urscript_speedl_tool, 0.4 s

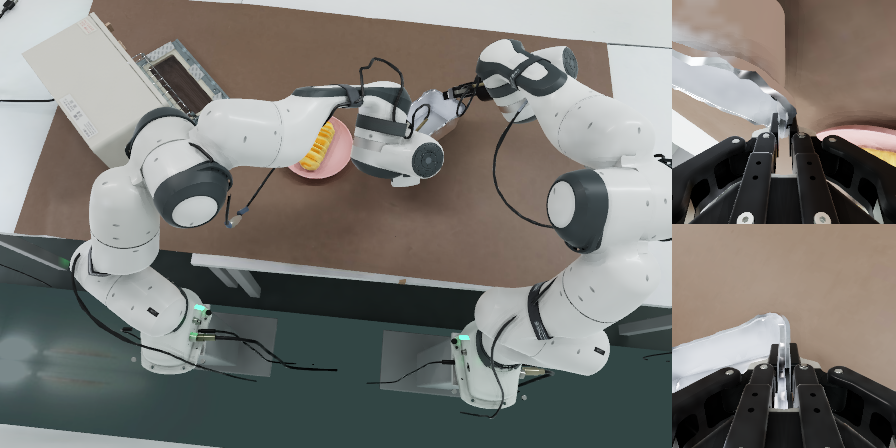R 320 1075 738, -53 79 32, 82 38 43, 11. L 140 1084 610, -15 80 58, -65 37 -67, 11. Camera 1166, 1 95 32, 100 -1 0

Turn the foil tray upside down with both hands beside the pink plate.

speedl(in_tool([-0.049, -0.013, -0.016, -0.27, -0.51, 0.31]), a=5) # right
rq_move(226) # right
speedl(in_tool([0.002, 0.023, -0.009, -0.16, 0.64, 0.01]), a=5) # left
rq_move(225) # left
